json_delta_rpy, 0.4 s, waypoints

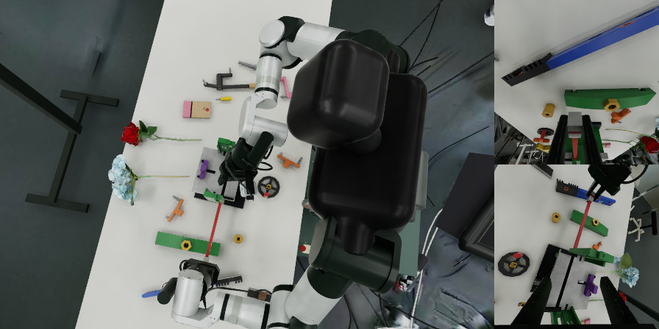R 279 66 232, 25 49 -84, 85 30 43, 69. L 315 348 112, -1 -26 -96, 100 -1 -1, 18. Camera 198 234 1250, 5 -22 -97, -98 -22 0

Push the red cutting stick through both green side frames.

{"right": {"position": {"x": 0.3, "y": -0.1, "z": 0.1}, "rotation": {"roll": 0.0, "pitch": 0.0, "yaw": -0.1}, "grip": 0.80}, "left": {"position": {"x": -1.5, "y": -135.8, "z": 2.1}, "rotation": {"roll": 0.0, "pitch": 0.0, "yaw": -0.1}, "grip": 0.00}}
